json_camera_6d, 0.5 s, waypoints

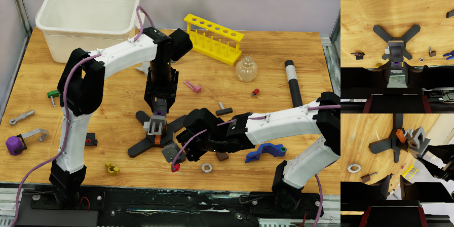R 73 53 1375, -45 1 89, -47 -85 -23, 27. L -28 -22 1409, 1 53 85, 99 8 -7, 37. Camera 1199, 0 -64 -77
{"right": {"position": [0.073, 0.053, 1.375], "rotation": [-0.762, 0.520, -0.385, -0.468, -0.854, -0.227], "gripper": 0.027}, "left": {"position": [-0.028, -0.022, 1.409], "rotation": [0.107, -0.844, 0.526, 0.994, 0.083, -0.069], "gripper": 0.037}}

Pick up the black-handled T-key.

{"right": {"position": [0.073, 0.053, 1.375], "rotation": [-0.762, 0.520, -0.385, -0.468, -0.854, -0.227], "gripper": 0.027}, "left": {"position": [-0.031, -0.022, 1.407], "rotation": [0.117, -0.832, 0.542, 0.993, 0.090, -0.076], "gripper": 0.038}}
